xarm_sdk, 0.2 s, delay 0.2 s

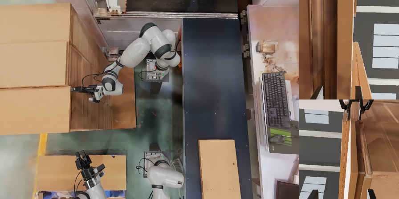R -569 -285 453, -48 88 -3, 8 0 -100, 60. L -659 137 423, -100 -4 -2, -2 -2 100, 41. Camera -114 -91 1513, 0 15 -99, 100 2 0
right.set_servo_cartesian([-568.8, -285.1, 452.7, -92.0, -4.1, 28.7])
right.set_gripper_position(571)
left.set_servo_cartesian([-659.3, 137.4, 423.3, 91.2, 1.0, -87.9])
left.set_gripper_position(387)

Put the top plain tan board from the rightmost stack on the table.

right.set_servo_cartesian([-569.0, -285.2, 452.7, -91.9, -4.1, 28.7])
right.set_gripper_position(574)
left.set_servo_cartesian([-654.9, 135.5, 427.2, 89.7, 0.0, -86.9])
left.set_gripper_position(385)
